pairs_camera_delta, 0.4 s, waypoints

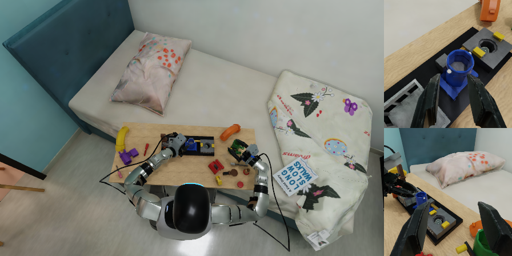R 207 84 1029, -70 -63 33, 71 -61 35, 60. L -34 87 1147, 61 -32 73, 70 65 -30, 33. Camera 1226, 2 -48 -87

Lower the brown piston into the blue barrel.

R: position x=-1 y=+1 z=+0 rotation rx=+0.2 ry=+0.1 rz=-0.1 | L: position x=-60 y=+7 z=-88 rotation rx=+10.9 ry=+1.4 rz=-11.6 grip=-2
